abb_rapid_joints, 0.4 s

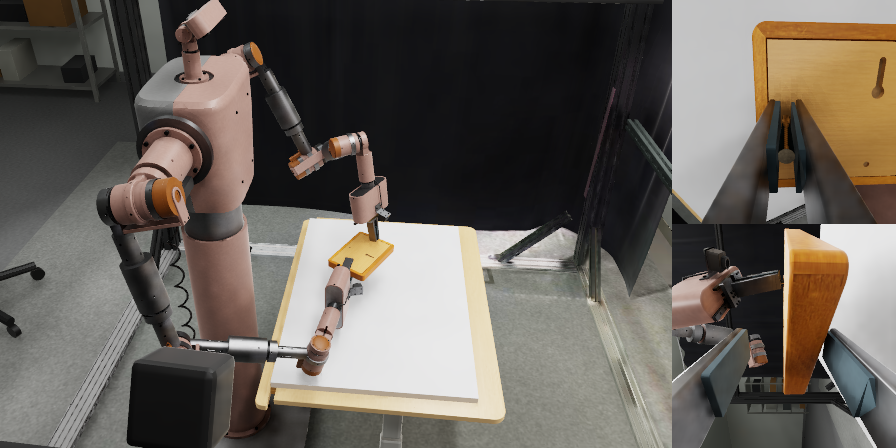R joints 103 -83 -109 -65 107 68 -15, 370 -19 124, 14 99 0, 0 0 -100, 51. L joints -116 -92 147 -107 -18 111 -36, 432 120 144, 15 -12 -98, -47 -88 4, 6. Camera 474 -1312 1164, -9 82 -56, 99 11 0
T_ROB_R: MoveAbsJ [103.4,-83.4,-109.4,-64.7,107.0,67.7,-15.4], vmax, fine, tool0;
T_ROB_R: g_MoveTo 50.7;
T_ROB_L: MoveAbsJ [-116.1,-92.0,146.8,-106.6,-18.5,110.7,-36.4], vmax, fine, tool0;
T_ROB_L: g_MoveTo 6.2;

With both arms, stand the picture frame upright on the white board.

T_ROB_R: MoveAbsJ [103.8,-84.9,-109.9,-63.9,106.0,66.7,-15.4], vmax, fine, tool0;
T_ROB_R: g_MoveTo 0.0;
T_ROB_L: MoveAbsJ [-115.9,-91.8,146.7,-106.8,-18.5,110.5,-36.3], vmax, fine, tool0;
T_ROB_L: g_MoveTo 0.0;
